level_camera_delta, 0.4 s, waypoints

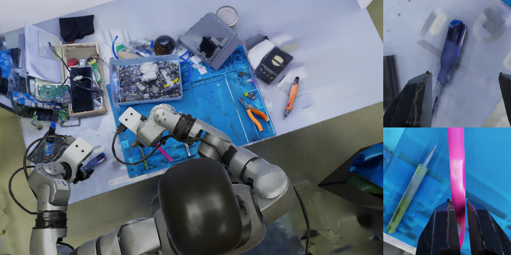R -116 989 178, -12 99 11, 65 -1 76, 9. L -285 952 96, 22 94 27, 78 -1 -63, 47. Camera 1045, 0 98 20, 100 0 0

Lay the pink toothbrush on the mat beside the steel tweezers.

R501501500501488500491 L500500500500500500499
